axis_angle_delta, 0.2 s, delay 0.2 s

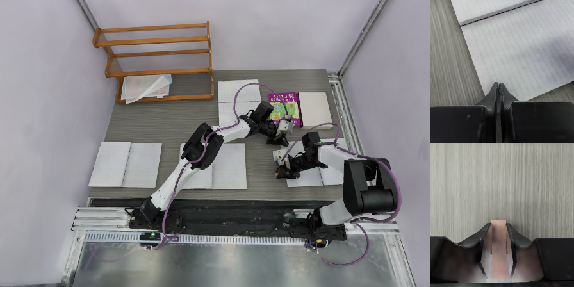R 209 -176 20, -5 75 -66, 100 7 -1, 17. L 349 -217 22, -27 -90 -35, -96 29 0, 0. Camera -154 23 949, 47 7 -88, 6 -100 -5

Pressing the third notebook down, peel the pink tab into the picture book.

right position: -1.0 -1.1 4.5; rotation: 0.03 1.00 0.09 3.1; gripper: 1.1
left position: -0.1 0.2 -0.4; rotation: 0.80 0.54 0.28 1.3
